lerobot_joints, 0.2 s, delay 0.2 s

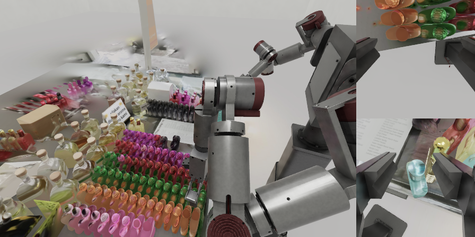R joints 138 -67 -121 -117 35 101 35, 396 -155 123, 56 33 -76, 51 -86 0, 42. L joints 36 48 -66 -115 -80 130 -70, 308 463 182, -1 -1 -100, 0 -100 1, 82. Camera 229 789 715, 34 -72 -60, -91 -42 0
{"right_j1.pos": 138.3, "right_j2.pos": -67.1, "right_j3.pos": -121.5, "right_j4.pos": -117.1, "right_j5.pos": 34.6, "right_j6.pos": 101.1, "right_j7.pos": 34.7, "right_grip.pos": 51, "left_j1.pos": 36.5, "left_j2.pos": 48.1, "left_j3.pos": -65.6, "left_j4.pos": -115.0, "left_j5.pos": -80.1, "left_j6.pos": 130.0, "left_j7.pos": -69.5, "left_grip.pos": 100}

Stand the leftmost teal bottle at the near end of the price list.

{"right_j1.pos": 136.8, "right_j2.pos": -67.4, "right_j3.pos": -120.9, "right_j4.pos": -116.6, "right_j5.pos": 33.4, "right_j6.pos": 100.4, "right_j7.pos": 33.5, "right_grip.pos": 51, "left_j1.pos": 36.5, "left_j2.pos": 48.1, "left_j3.pos": -65.6, "left_j4.pos": -115.0, "left_j5.pos": -80.1, "left_j6.pos": 130.0, "left_j7.pos": -69.5, "left_grip.pos": 100}
